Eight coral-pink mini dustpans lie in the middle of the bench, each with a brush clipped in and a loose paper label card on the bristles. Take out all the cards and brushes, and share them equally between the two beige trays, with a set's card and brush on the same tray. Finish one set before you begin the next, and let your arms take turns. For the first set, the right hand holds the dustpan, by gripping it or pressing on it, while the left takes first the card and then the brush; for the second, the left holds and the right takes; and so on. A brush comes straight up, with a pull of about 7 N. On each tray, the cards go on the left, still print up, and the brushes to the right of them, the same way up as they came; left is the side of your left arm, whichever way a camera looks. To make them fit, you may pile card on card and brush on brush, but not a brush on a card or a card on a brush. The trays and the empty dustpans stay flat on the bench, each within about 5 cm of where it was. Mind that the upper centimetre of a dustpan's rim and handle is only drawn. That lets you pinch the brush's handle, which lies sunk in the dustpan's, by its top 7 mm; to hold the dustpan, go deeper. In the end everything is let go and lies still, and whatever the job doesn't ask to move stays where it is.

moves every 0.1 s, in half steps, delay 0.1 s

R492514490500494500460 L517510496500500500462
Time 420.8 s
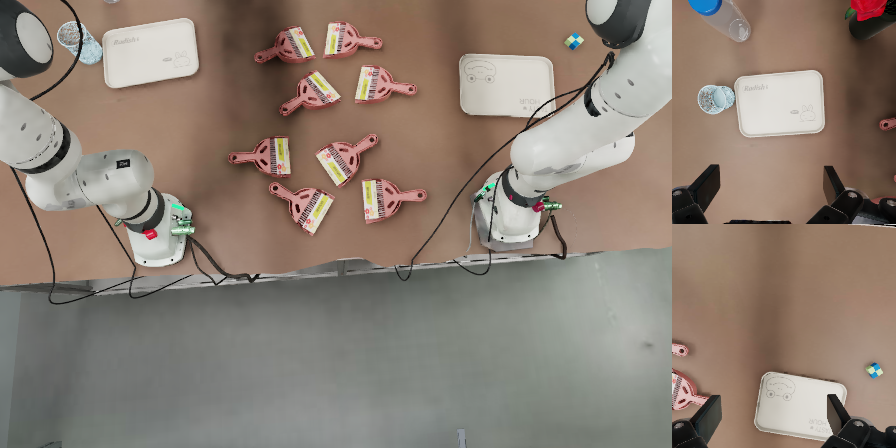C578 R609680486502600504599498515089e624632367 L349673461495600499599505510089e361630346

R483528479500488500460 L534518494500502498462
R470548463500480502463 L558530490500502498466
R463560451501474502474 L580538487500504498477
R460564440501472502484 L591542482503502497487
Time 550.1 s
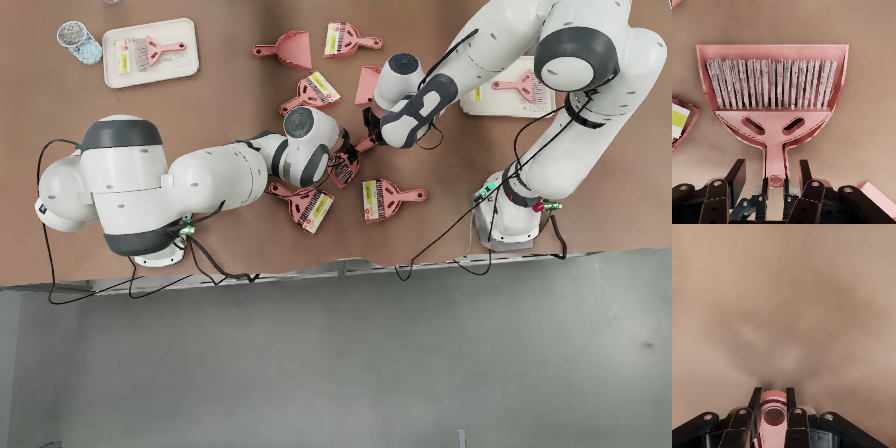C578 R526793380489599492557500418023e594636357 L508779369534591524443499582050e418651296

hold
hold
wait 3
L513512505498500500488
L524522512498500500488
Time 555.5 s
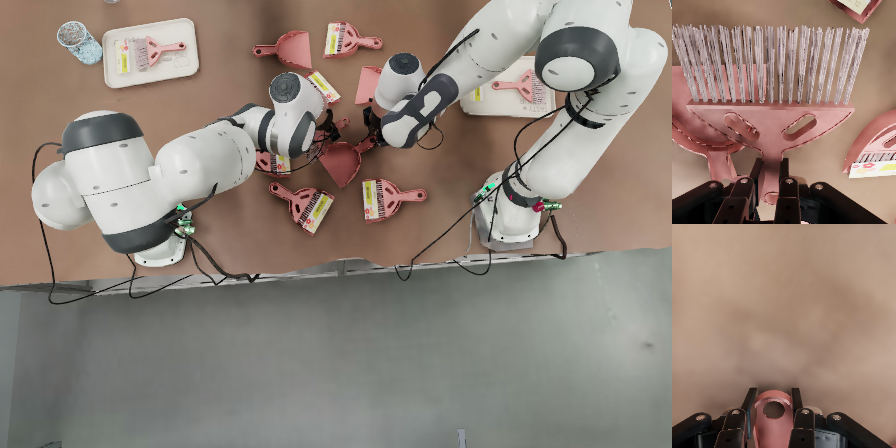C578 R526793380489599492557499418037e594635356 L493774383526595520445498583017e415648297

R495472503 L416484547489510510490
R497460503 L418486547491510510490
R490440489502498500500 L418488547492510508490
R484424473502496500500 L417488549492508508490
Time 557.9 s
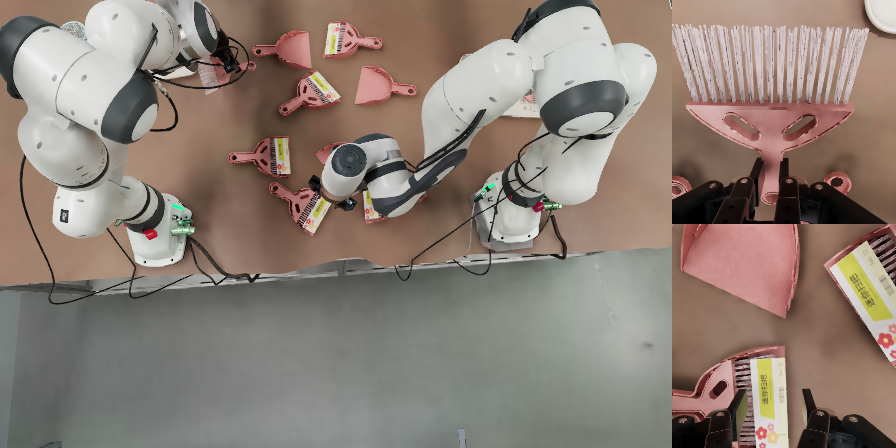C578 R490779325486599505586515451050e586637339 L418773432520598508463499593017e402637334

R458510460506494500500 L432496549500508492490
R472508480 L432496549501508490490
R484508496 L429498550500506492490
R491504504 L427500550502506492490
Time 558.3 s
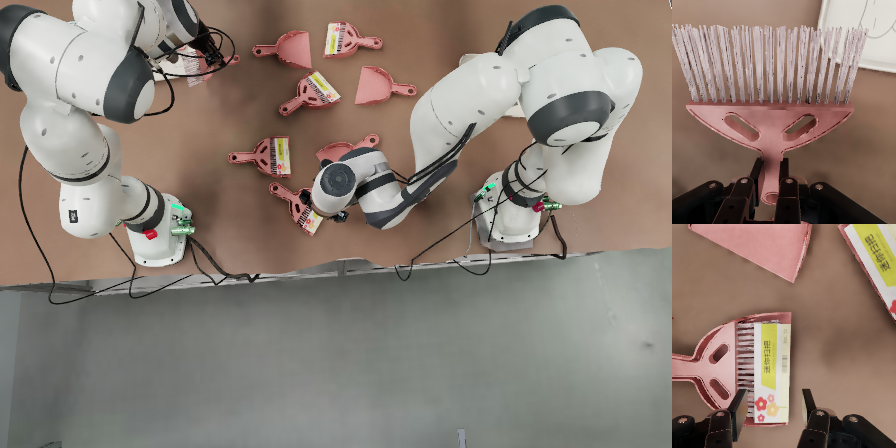C578 R485780318486599506588516455050e582640337 L406773439523597508467500594017e399637340

R493502504 L425502551501506494490
R496500501 L423506552501508496490
L421508552501508496490
L418512553500506498490
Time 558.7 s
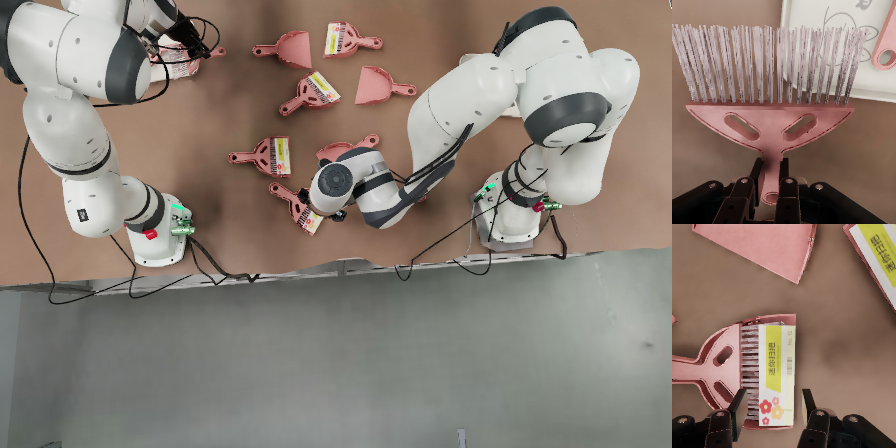C578 R484780319486599507588516455050e581640336 L394772445528596508470501595017e396638347

L416514553500506498490
L416514553500506498490
L414514552500508498490
L414514552500508498490
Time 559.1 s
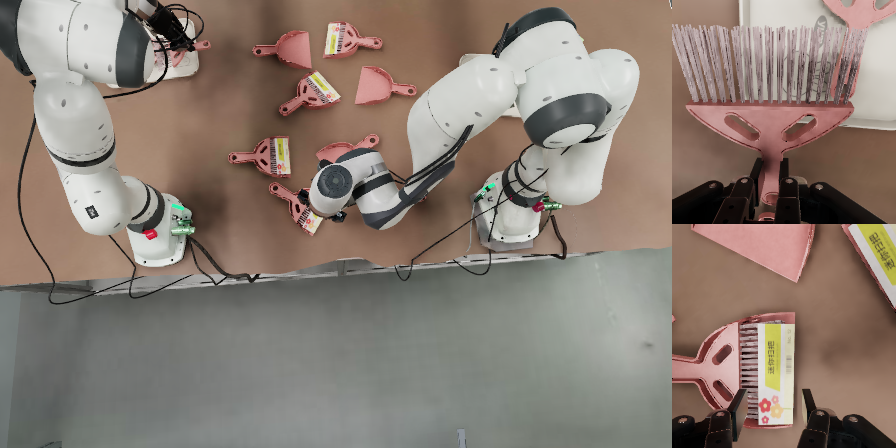C578 R484780319486599507588516454050e581640336 L381773452531595508473500596017e395641355

L414514554499506498490
L414516554499506496490
L414522552499506496490
L414528552499506498490
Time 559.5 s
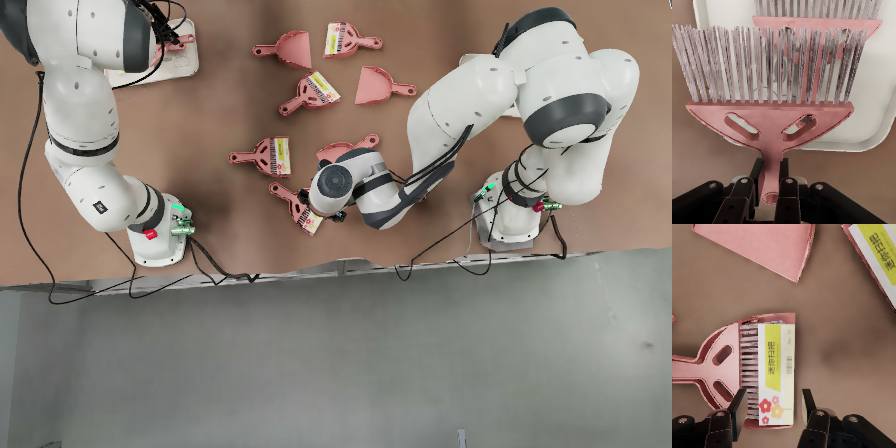C578 R484780319486599507588516454050e581640336 L369774458535593509476500597017e392646364

L429550542499506498490
L445572536
L469580523
L484580514
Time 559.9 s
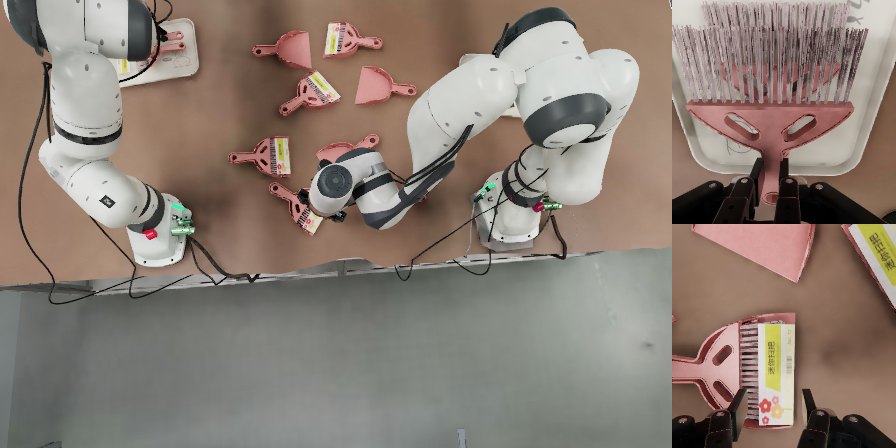C578 R484780319486599507588516454050e581640336 L358779463537592509479499598017e389652373

L493556511
L496534509
L496516509
L494506509
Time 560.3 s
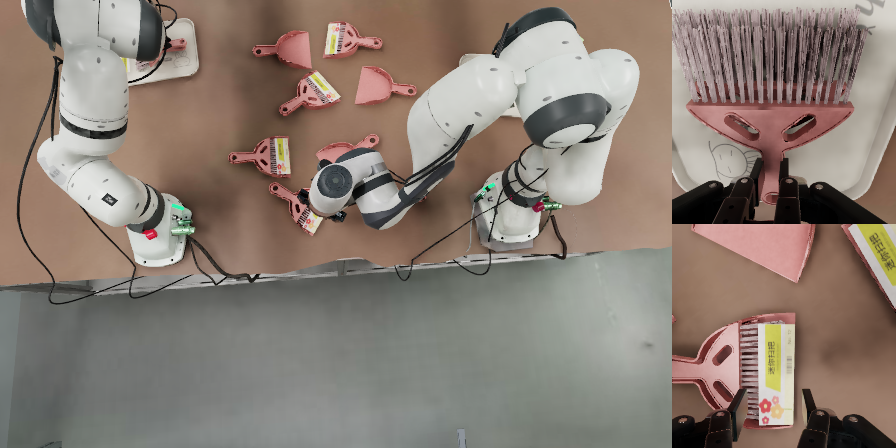C578 R484780319486599507588516454050e581640336 L358787464537593507480500598017e390657377

L492504506500500502531
L493504504500498502531
L493476502498498501530
L496448501498500501520
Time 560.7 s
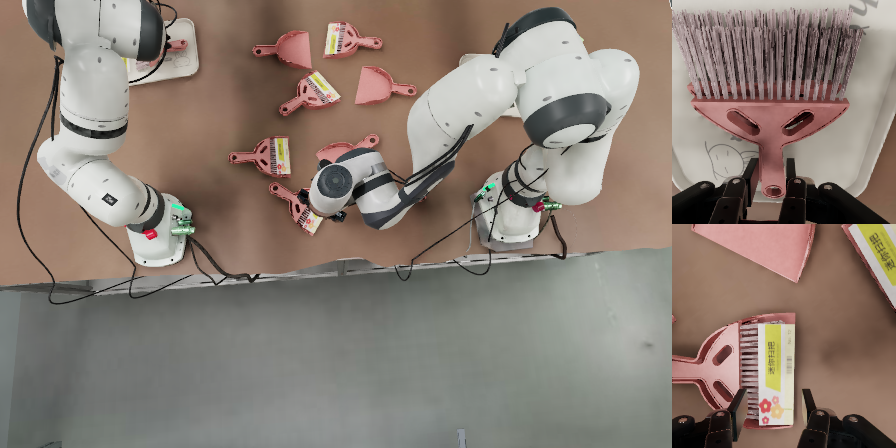C578 R484780319486599507588516454050e581640336 L357786465536593508480500598033e390657378

L498448500498500501510
L500432494
L505430487
L506430483
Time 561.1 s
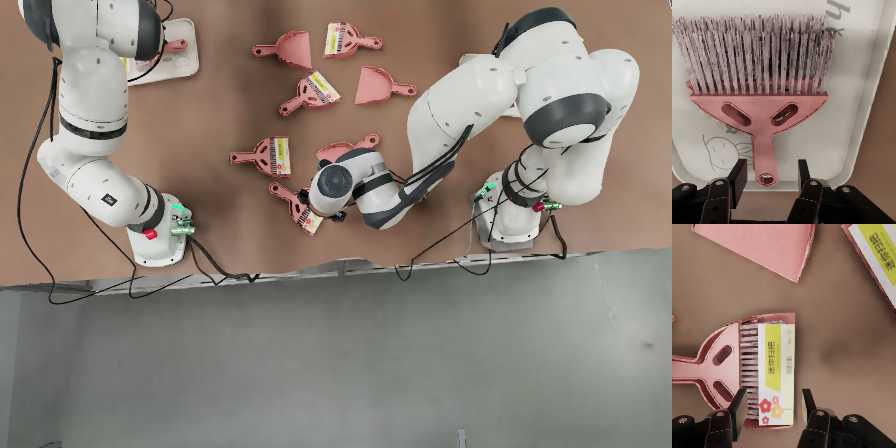C578 R484780319486599507588516454050e581640336 L356781467536593509481498598048e389656376

L509434482
L507446479494496499500
L507454479494496499500
L508462477494496499500
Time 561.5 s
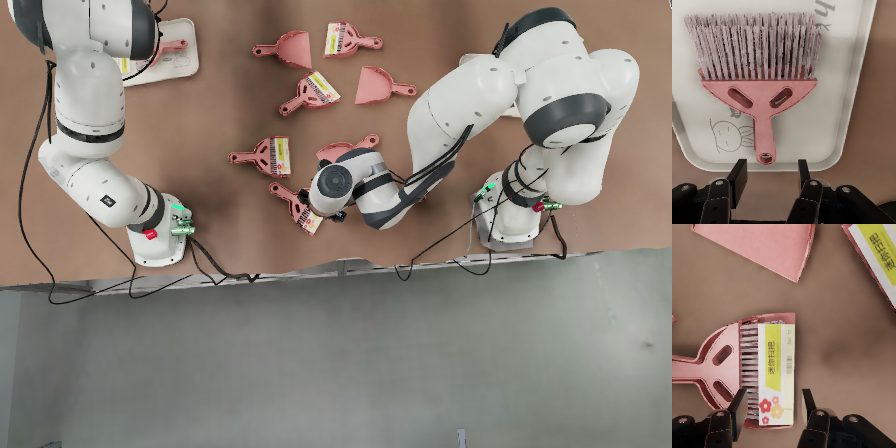C578 R484780319486599507588516454050e581640336 L356772468536593509481498598048e389652373

L506466477494498500500
L508468477494498500500
L508468477494498500500
L508468477494498500500
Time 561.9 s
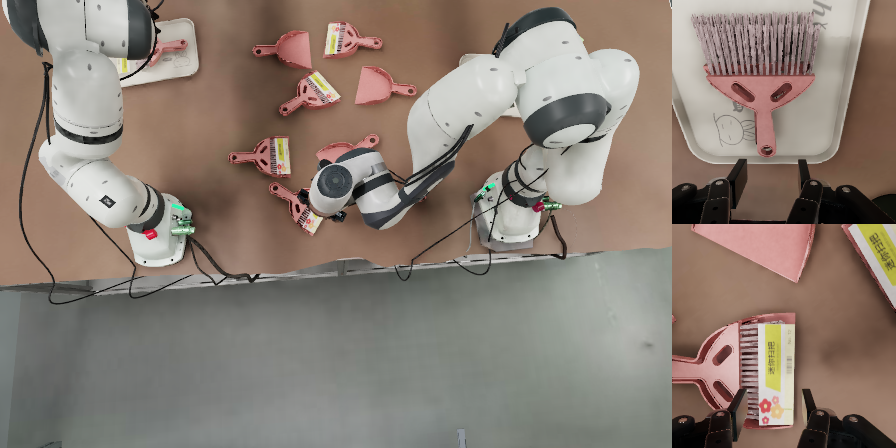C578 R484780319486599507588516454050e581640336 L356770468536593509481498598048e388651372

L508472477494496500500
L508478477494496500500
L506484477494498500500
L506488477
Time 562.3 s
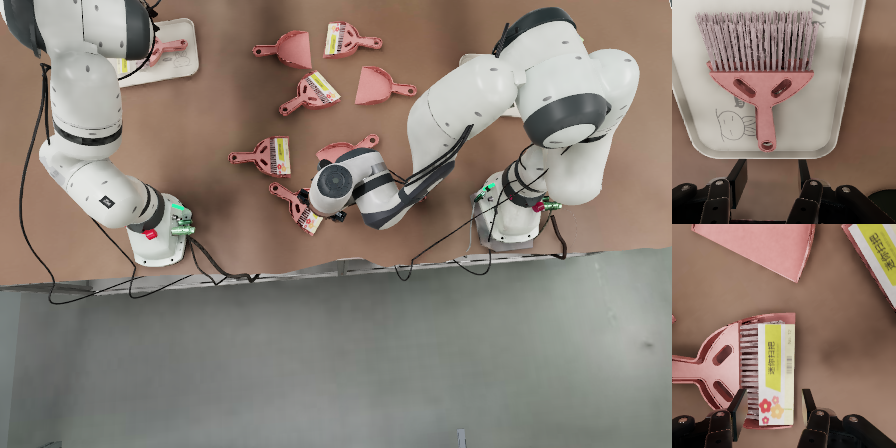C578 R484780319486599507588516454050e581640336 L356767468536593509481498598048e388650371

L506488477
L507488481
L506492485
L505496489
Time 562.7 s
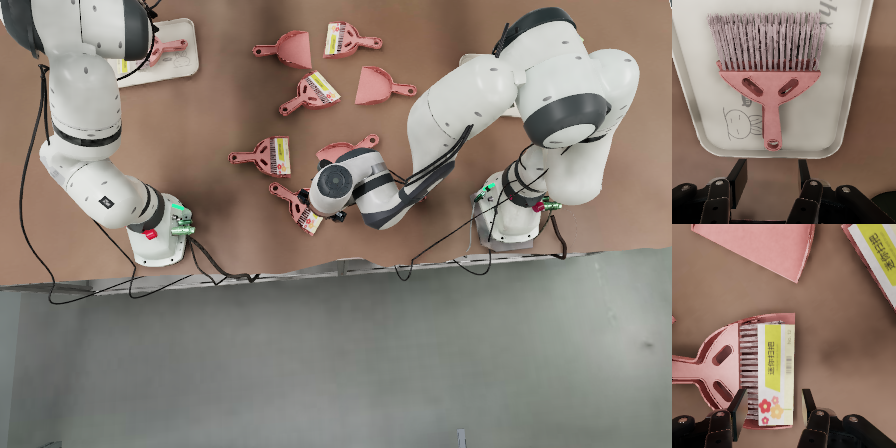C578 R484780319486599507588516454050e581640336 L357766466536593507480501598048e388649370

L501500494
hold
L498502501
L497502503
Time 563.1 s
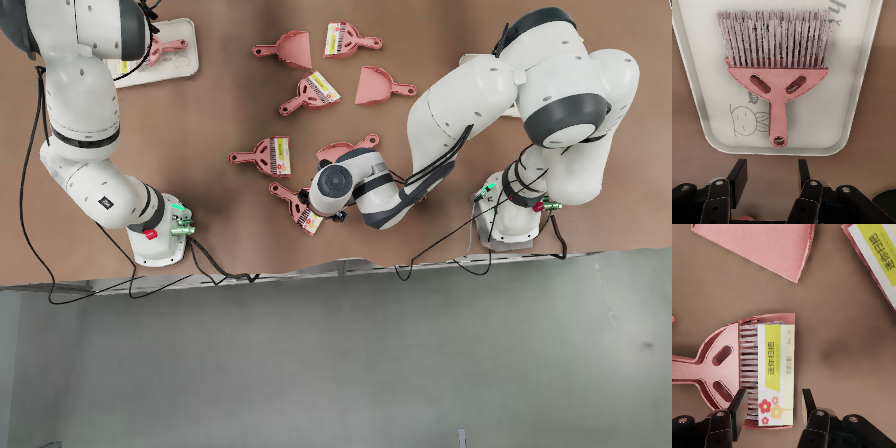C578 R484780319486599507588516454050e581640336 L357766464537593506480501598048e388647369

L497502505
L497502505
L497502505
L497502505
L497502505
L497502505
L504504499e502500499
L528514487496500501500e504496493
L565528465487500501500e506488483
L609544437479502501500e507480471
L652554407474504504500e507468456
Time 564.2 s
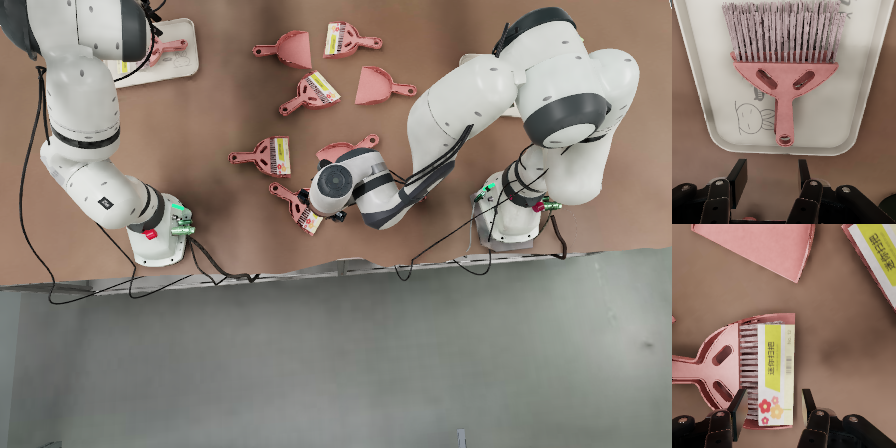C578 R484780319486599507588516454050e581640336 L362768462536593502481505598048e389647368

L684556378472508505500e503458441
L707550346471512509500e496448427
L716540318472518513500e488442417
L651520361481514510500e482452433
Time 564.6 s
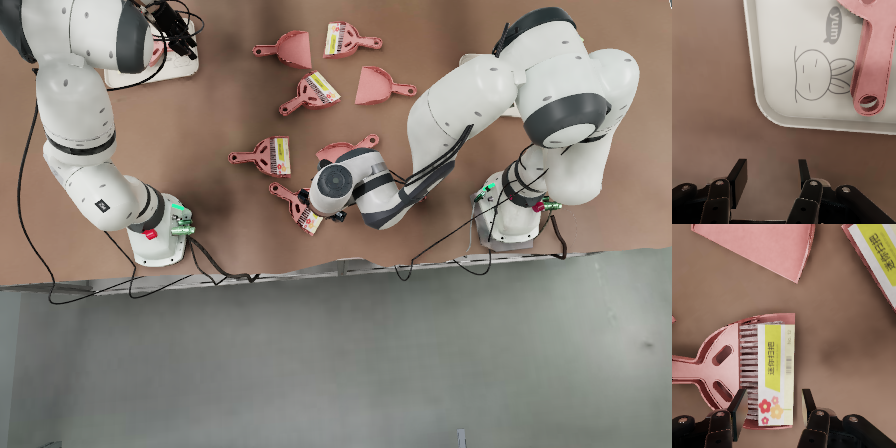C578 R484780319486599507588516454050e581640336 L389778445531594485486520597048e392644362

L647510346485516511500e475450428
L645504322490522516500e466448421
L659502283493530521500e458444407
L620496330498522514500e464454425
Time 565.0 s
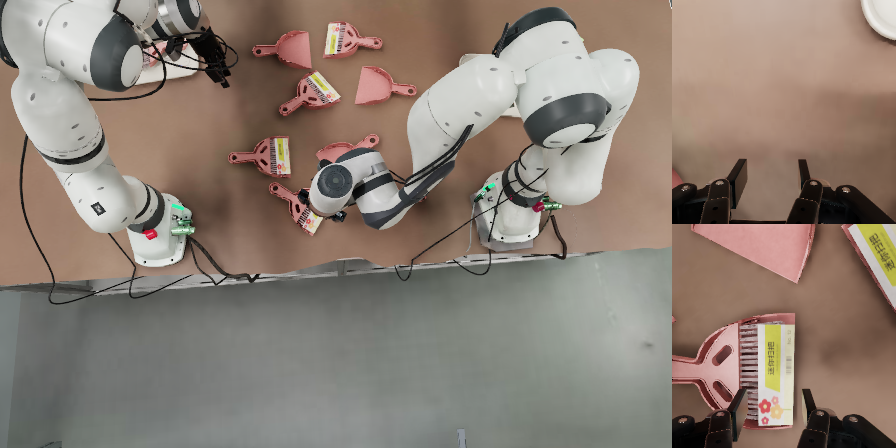C578 R484780319486599507588516454050e581640336 L414782422519594472496529596048e392638352

L612490320505526514500e456456421
L594486309511530513500e447458418
L592480284519536515500e436456411
L590476271524540510500e427458405
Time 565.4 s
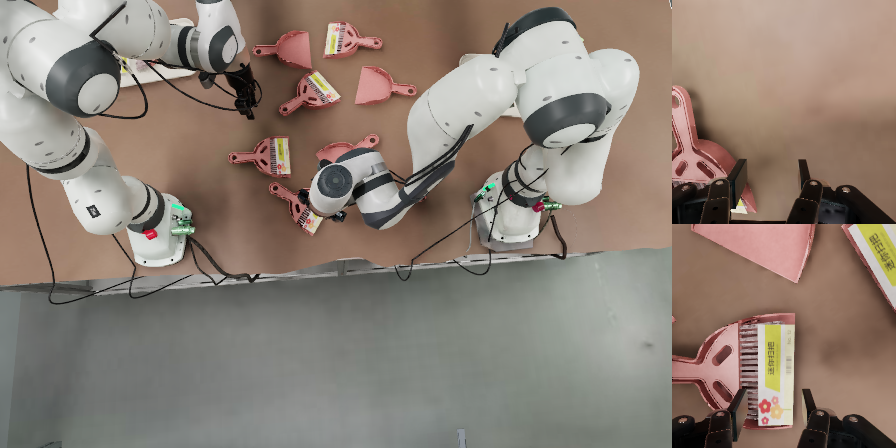C578 R484780319486599507588516454050e581640336 L436781391503596473512526596048e387632339

L572472275528540505500e418462409
L546472295529538499500e414470418
L523474322528536495500e413476428
L505476353527530492500e416482439
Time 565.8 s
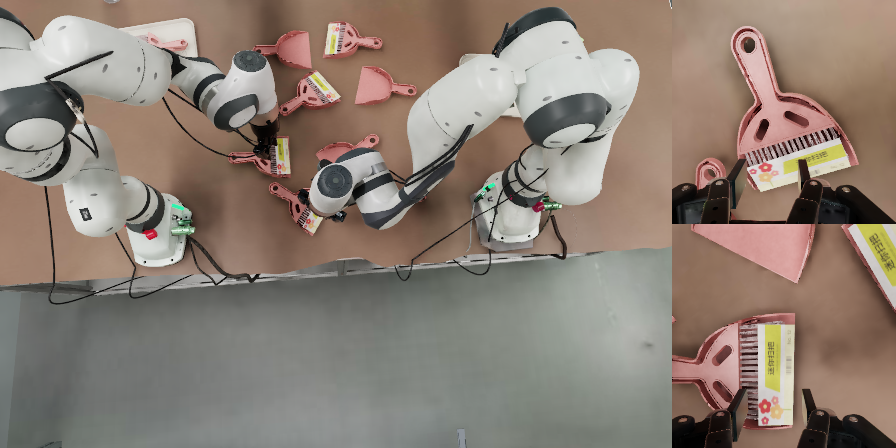C578 R484780319486599507588516454050e581640336 L448778362496599486531515594048e381628328

L493480383523524491500e424486450
L485486412519518490500e435492463
L484490442512512493500e451494475
L483496469505506495500e467496485
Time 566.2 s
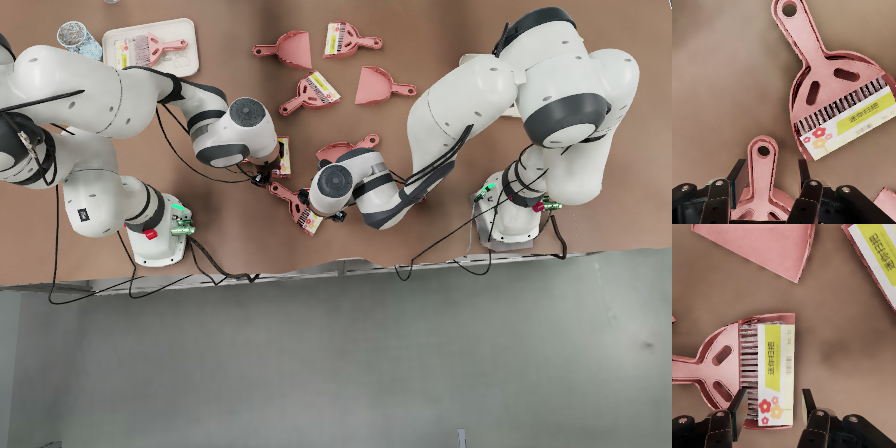C578 R484780319486599507588516454050e581640336 L450775344499600498545502589048e372626321

L485498486
L487502495
L489504495
L489504495
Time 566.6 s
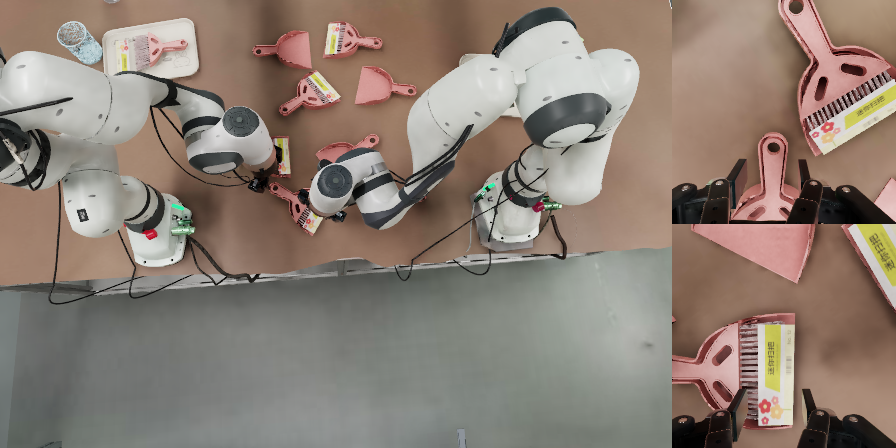C578 R484780319486599507588516454050e581640336 L450774341500600500547500588048e369626320

L491504496
L491502496
L495500497
hold
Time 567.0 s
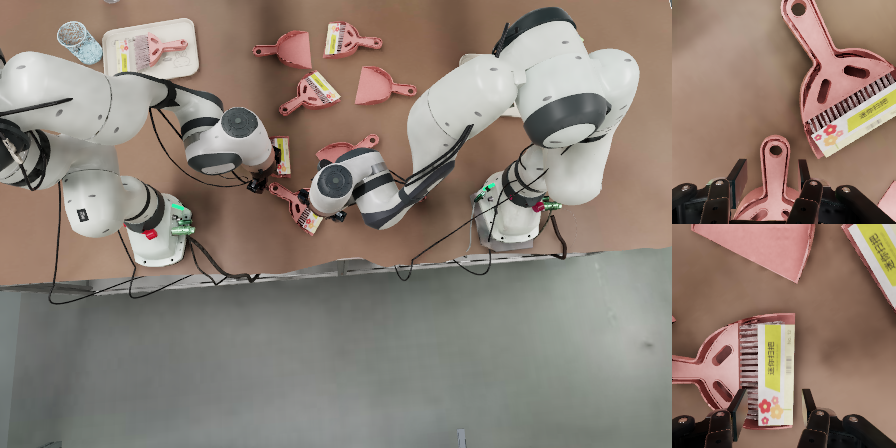C578 R484780319486599507588516454050e581640336 L449775341500600500547500588048e369626320

hold
hold
hold
hold
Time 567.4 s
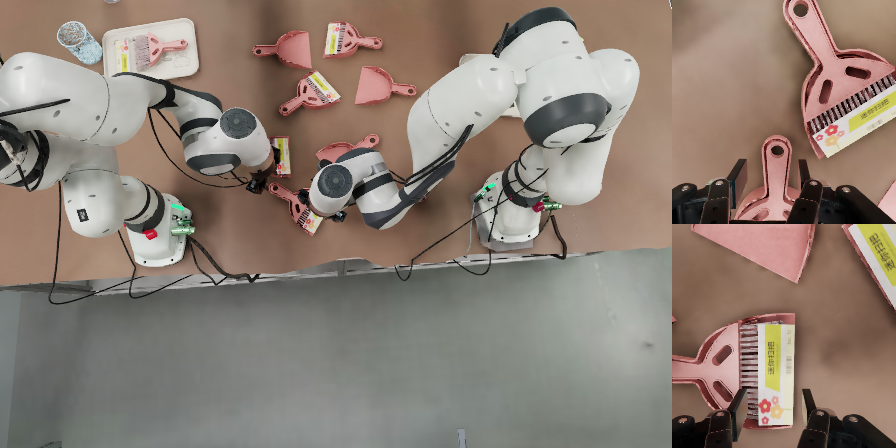C578 R484780319486599507588516454050e581640336 L448775341500600500547500589048e368626320

hold
R498516501 L500520502
R497530505 L500538500
R494546507500502500500 L502560500500502502500
R491556510 L502574500
R487558509 L504574501
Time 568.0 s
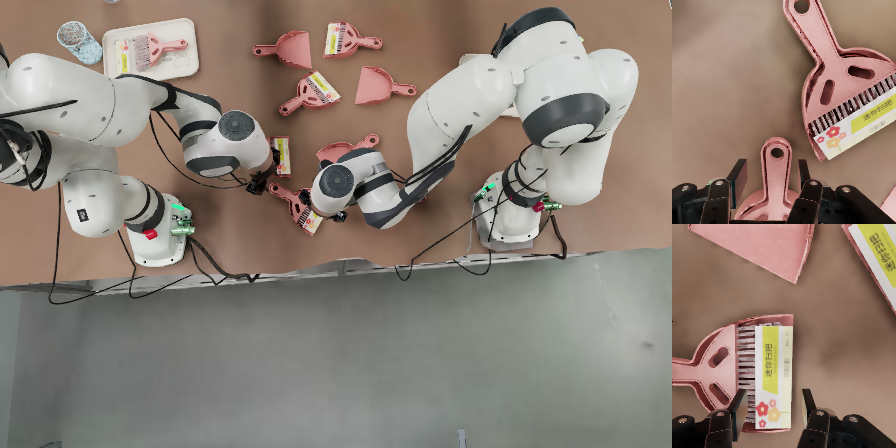C578 R485782319486599507588516455050e580641336 L448778341501600500547499589048e371626320

R486548507500506500500 L506570501499504504500
R485538502500506500500 L506562501
R484528500 L508552502
R482522499 L509544504
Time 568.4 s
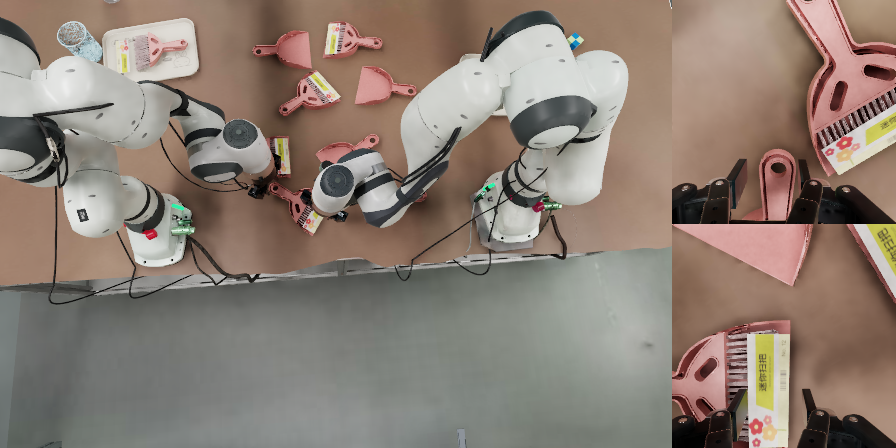C578 R485787320486599506588515454050e577643337 L447786340501600500547500588048e381628323

R481518501 L511538505
R481516501e482514481 L513536505
R481516501e482514481 L513534505
R482516497 L513534505
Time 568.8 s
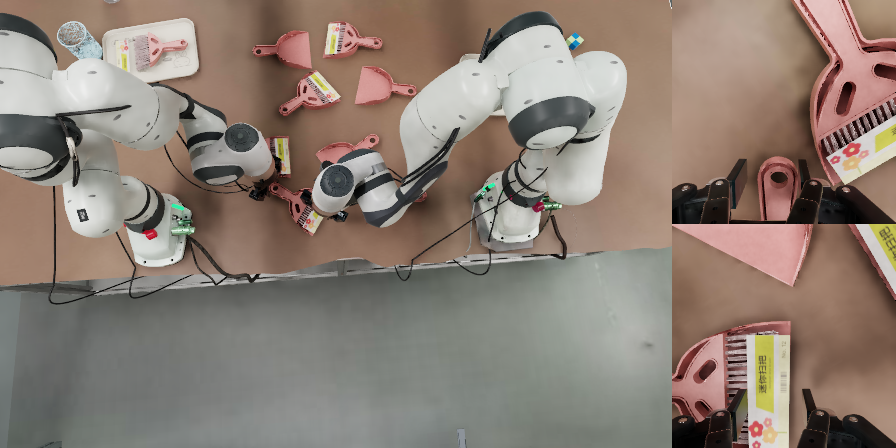C578 R485788321486599507588515454050e577643337 L447790340501600500547500588048e386629324

R483514494 L511532505
R485514494 L511526505
R488510497 L511520505
R494506499 L511516505
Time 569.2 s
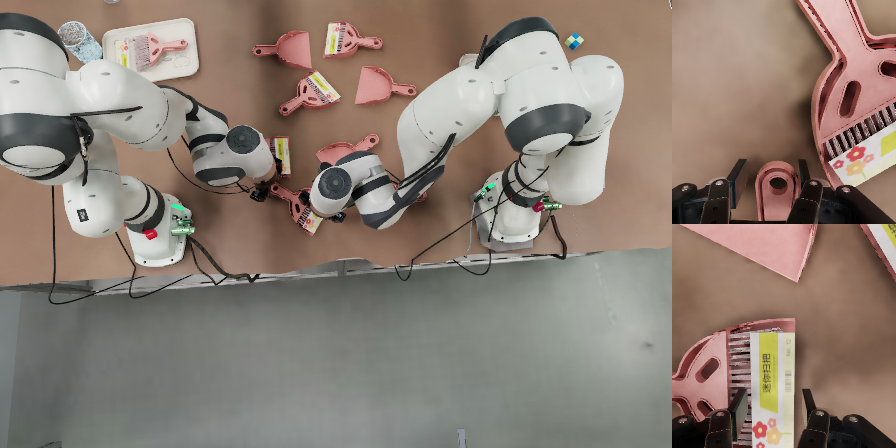C578 R483790320486599507587516453050e575644335 L447792340501600500547500588048e389630325

L511514505
L509512504
R502496500 L505510503
R504496501 L503506503
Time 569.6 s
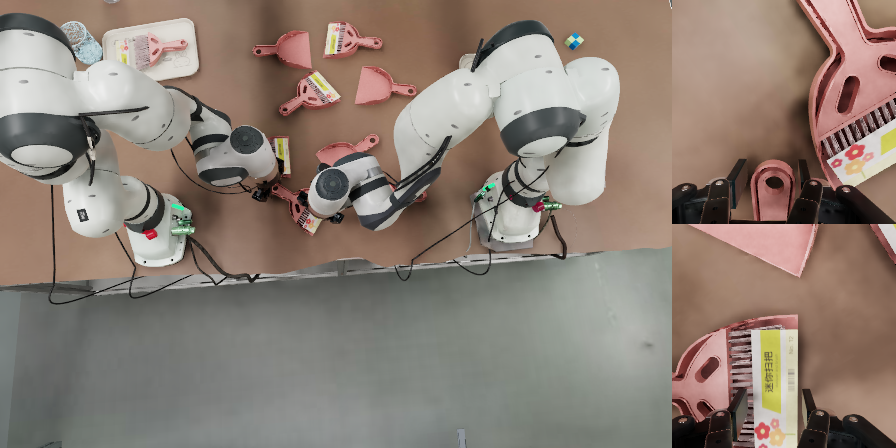C578 R483790320486599507587516453050e574645335 L449794340500600500548500588048e391631326

R504496501
R504498501
R504498501 L498496501
R504498501 L498496501
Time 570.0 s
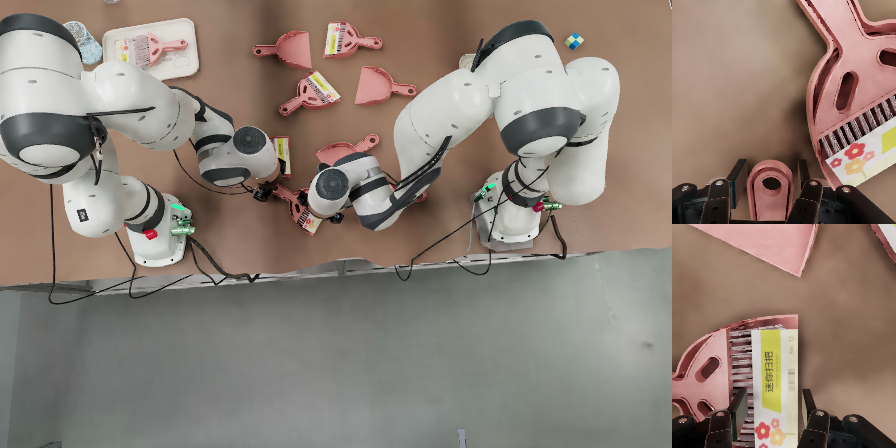C578 R483790320486599507587516453050e574645335 L449794341500600500548501588048e393631326

R504498501 L498496501
R504498501 L498496501
R504498501 L498496501
R504498501 L498496501
R504498501 L498496501
R504498501 L498496501
R504504501 L498496500
R504510501 L498496500
R501514502 L498496500
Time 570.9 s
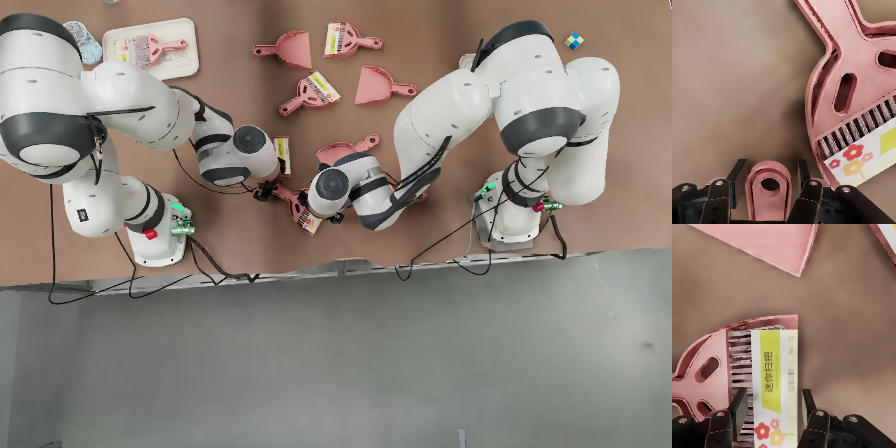C578 R483790320486599507587515453050e574645335 L449794341500600500548501588048e393631326

R500514502 L496498499
R498516501 L496498499500500500460
R496520499 L494500499500500500460
R495520497 L496500499500500500460
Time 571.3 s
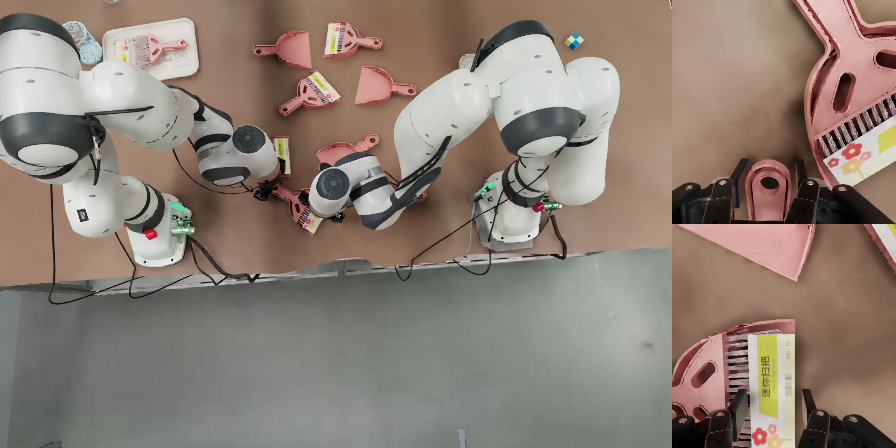C578 R484791321487599507587515453050e574645335 L449794341500600500548500588039e392631326

R493518496 L498500500500500500466
R493516496 L500500500500500500476
R490514498 L500500500500500500476
R490512498 L500500500500500500476
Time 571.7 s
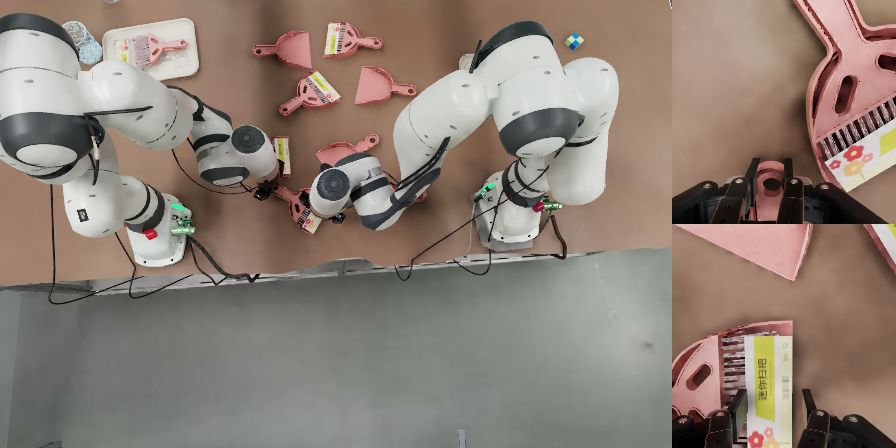C578 R484792320487599507587515452050e574646334 L449794341500600500548500588024e392631326

R492512498
R492508500
R494506500
R494504500
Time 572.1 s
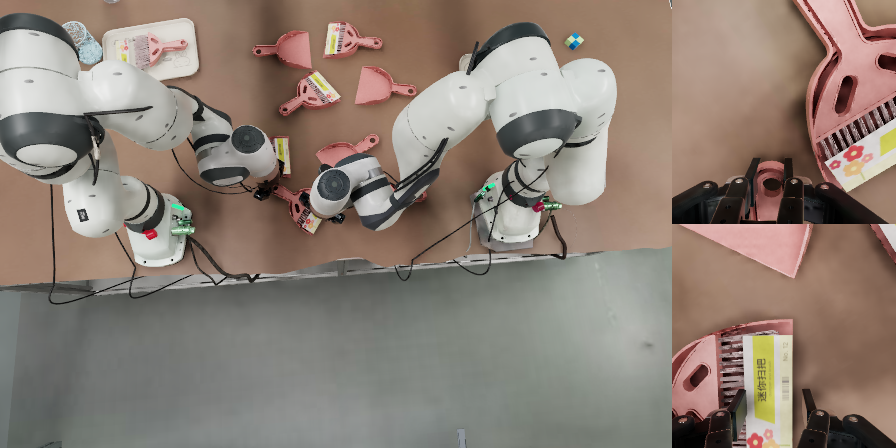C578 R484793320486599507587515452050e573646334 L449794341500600500548500588024e392631326

R494502500
R494502500
R496502501
hold
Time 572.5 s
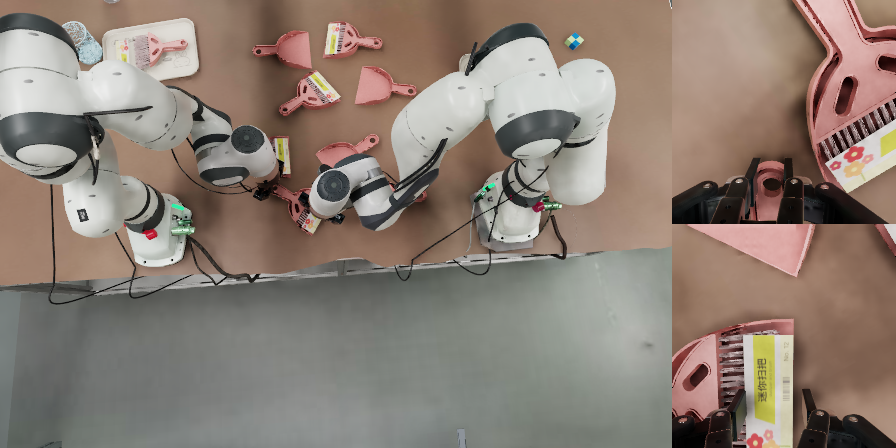C578 R483793320486599507587516453050e573647334 L448794341500600500548500588024e392631326

hold
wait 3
R500500500500500500460
R500500500500500500460
R502500500500500498460
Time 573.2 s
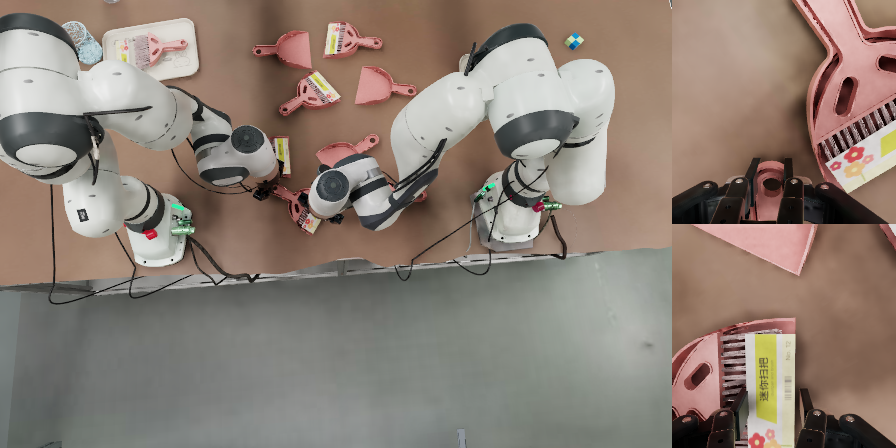C578 R482793320486599507587516453039e572647334 L448794341500600500548500588024e392631326

R506502500500500498460
R506502500500500498461
R506502500500500498461
R506502500
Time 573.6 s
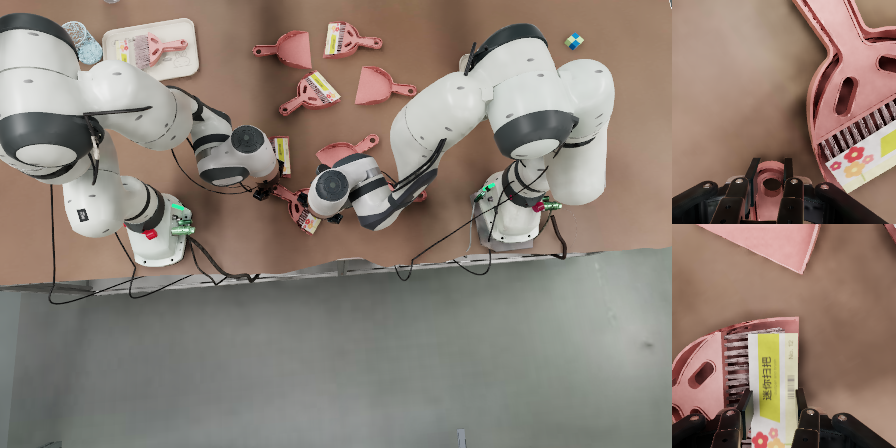C578 R482793320486599507587516453039e573647334 L448794341500600500548500588024e392631326

R506502500
R506502500
R506502500
R506502500
R506500500
R506500501
R504500501
R504480501
R504460501
R504430507
R505404514
R504386517
R515402545498494500490 L497502497
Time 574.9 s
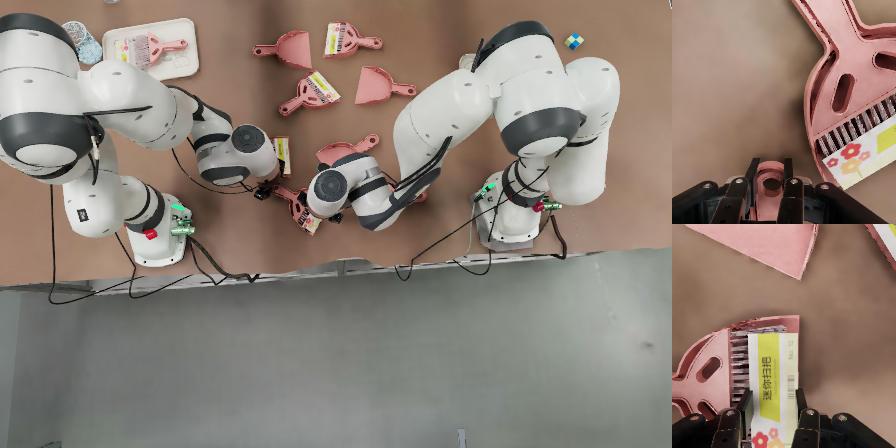C578 R483788321487599509587515453039e575645335 L449794341500600500548500588024e392631326

R530428568496490499490 L495504497
R540454585497490497490 L495504497
R548470593497490497490 L495504497
R549476589494488499490 L495504497
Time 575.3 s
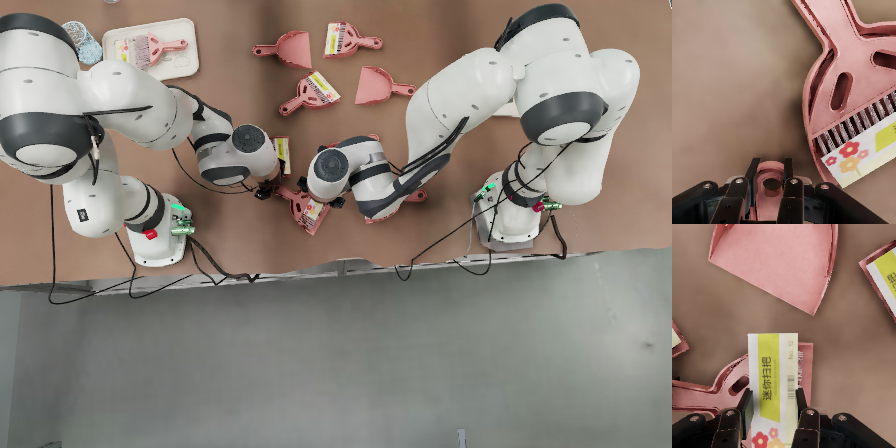C578 R485781331489599509588514455039e581640338 L450794341500600500548500588024e392631326

R547474582494488499490 L495504497
R548472578494488500490 L495504497
R549470576495490503490 L494504499
R549468574495490505490 L496502499
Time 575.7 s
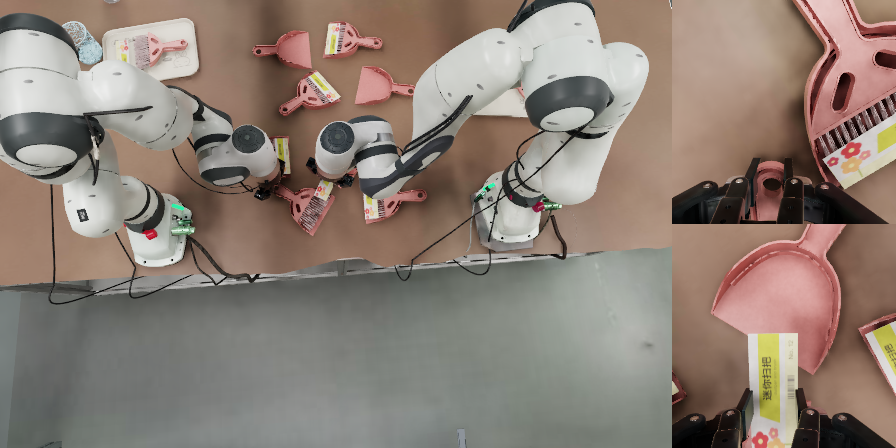C578 R492782345493599508591510459039e585638343 L449794341500600500548500588024e392631326

R549468574496490507490
R549470574496490507490
R551470575496490507490
R553472575496490507490
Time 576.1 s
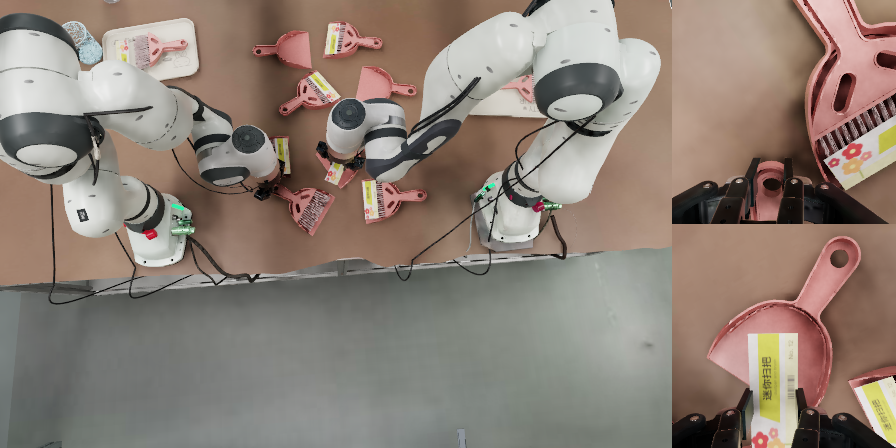C578 R500781357494600507593508463039e589636346 L449794341500600500548500588024e392631326

R552472577496490507490
R554472578498490508490
R554472578498490508490
R557472576498490508490
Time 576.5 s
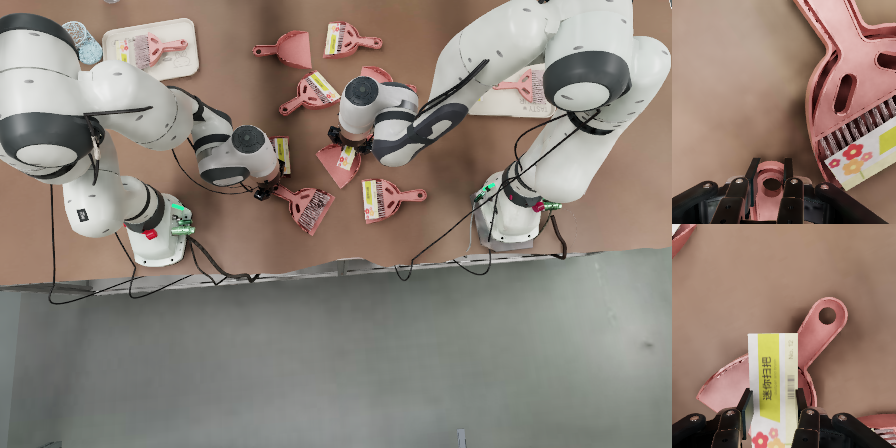C578 R508781368496600505594506467039e593634349 L449794341500600500548500588024e392631326

R562472574498492508490
R564472572500492508490
R569472569500492508490
R571472568500492508490
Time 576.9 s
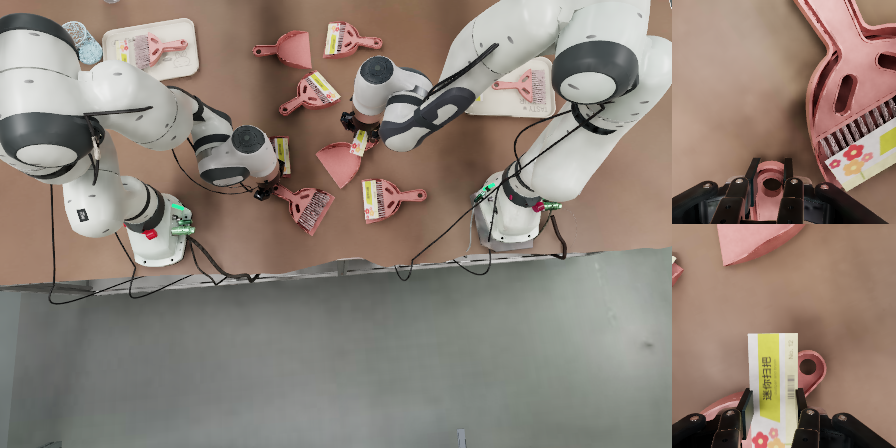C578 R517781379497600503595504470039e598632350 L449794341500600500548500588024e392631326

R572472566500492508490
R574472564502492509490
R575472562502492509490
R577472561502492509490
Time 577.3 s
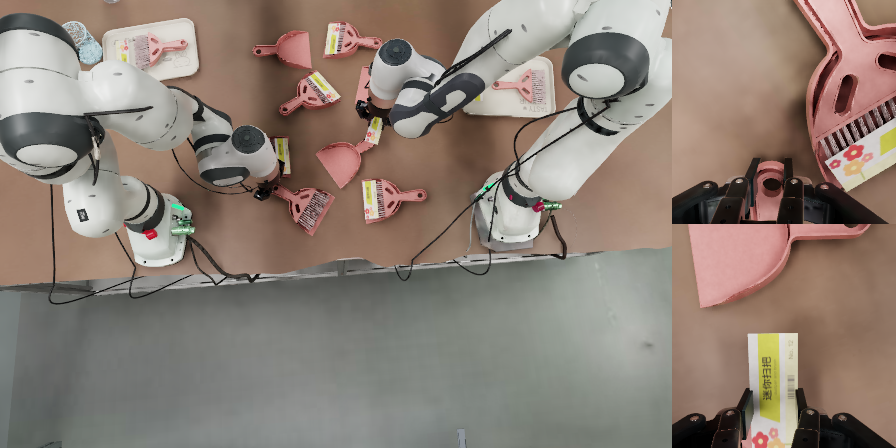C578 R529781388498600502596502473039e603631351 L449794341500600500548500588024e392631326

R578472559502492509490
R578474557502492509490
R581474556502492509490
R581474554502492507490
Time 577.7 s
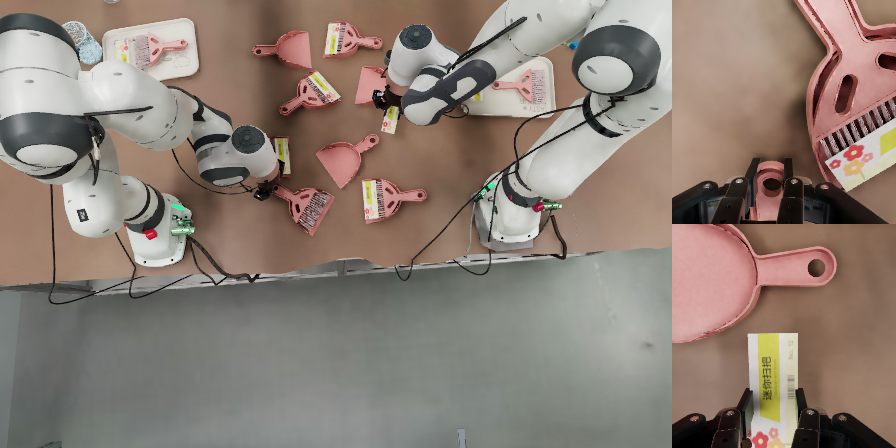C578 R541781396499600501597501477039e608629351 L449794341500600500548500588024e392631326

R581474554504492507490
R582476552504492507490
R584476550504490507490
R584476550504490507490
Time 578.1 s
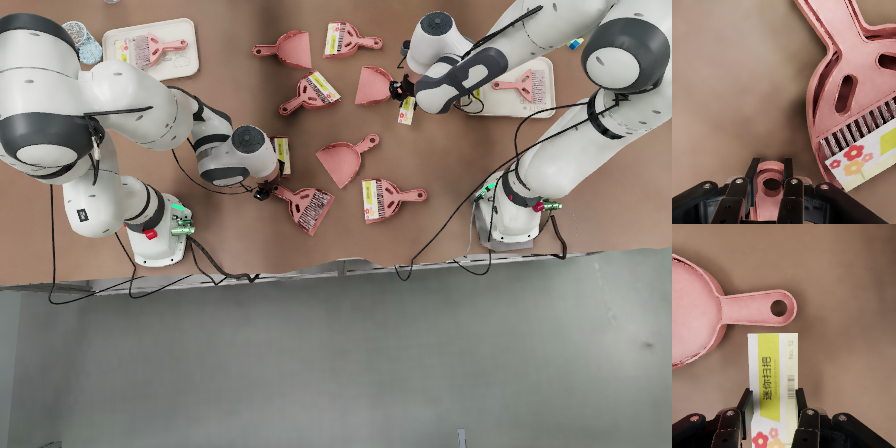C578 R553781404500600500598500480039e613628351 L449794341500600500548500588024e392631326

R586476551504490507490
R586476551504492507490
R587476549504492507490
R587476549505490505490
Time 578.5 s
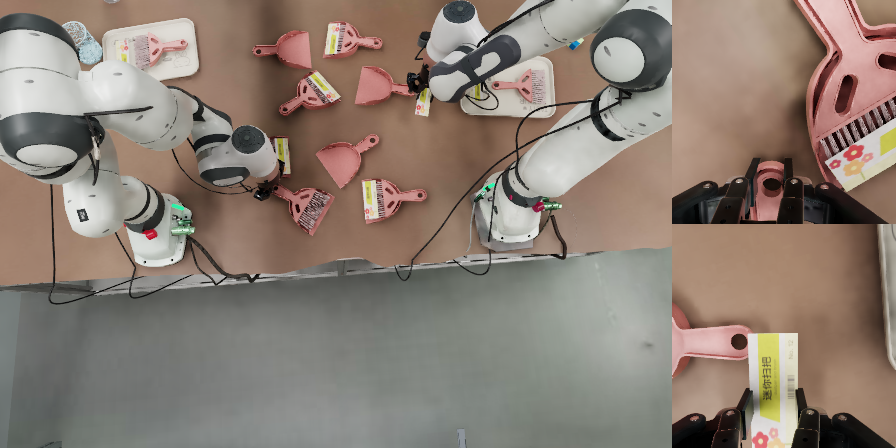C578 R566780410500600500599500483039e617628351 L449794341500600500548500588024e392631326

R587478547505490505490
R589478546505490505490
R590478544503490503490
R592478544503490503490
